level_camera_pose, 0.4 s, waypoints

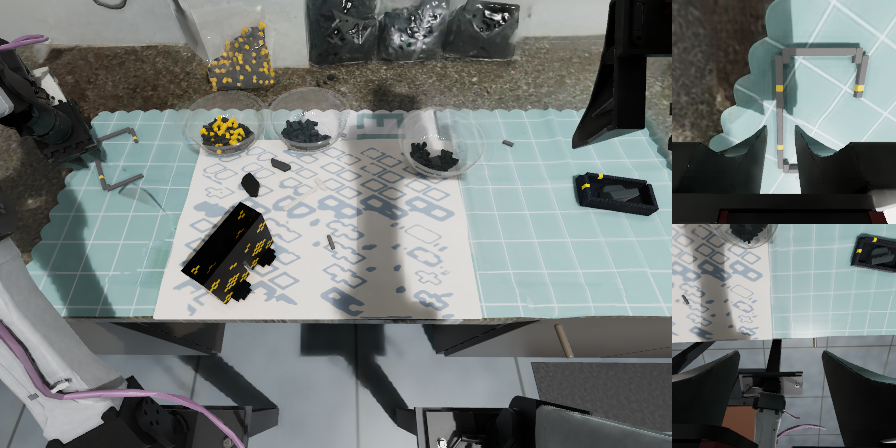R 270 234 216, 2 88 48, 100 0 -3, 87. L -493 516 420, -25 86 44, 88 0 48, 28. Camera 550, -1 89 46, 100 1 0
R568559304502588548600500497087 L377629355475586544588500548028

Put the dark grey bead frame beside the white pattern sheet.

L378633353476588542588500548028
